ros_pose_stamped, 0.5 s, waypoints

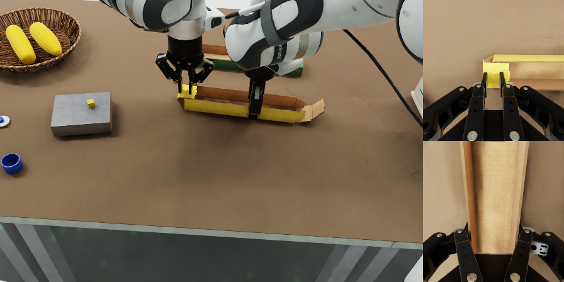R 501 -129 9, 0 1 -100, -100 9 0, 56. L 516 38 50, 2 0 -100, -10 -100 0, 22. Camera -246 -17 721, 66 -1 -75, 3 -100 4
right_pose: {position: {x: 0.5011, y: -0.1294, z: 0.0089}, orientation: {x: -0.673, y: 0.739, z: 0.002, w: 0.002}}
right_gripper: {position: 0.0559}
left_pose: {position: {x: 0.5165, y: 0.0384, z: 0.0503}, orientation: {x: 0.999, y: -0.048, z: 0.010, w: 0.000}}
left_gripper: {position: 0.0217}

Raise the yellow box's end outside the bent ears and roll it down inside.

right_pose: {position: {x: 0.5014, y: -0.1288, z: 0.0094}, orientation: {x: -0.674, y: 0.739, z: 0.001, w: -0.001}}
right_gripper: {position: 0.0557}
left_pose: {position: {x: 0.5173, y: 0.0419, z: 0.0192}, orientation: {x: 0.999, y: -0.050, z: 0.001, w: -0.015}}
left_gripper: {position: 0.0000}
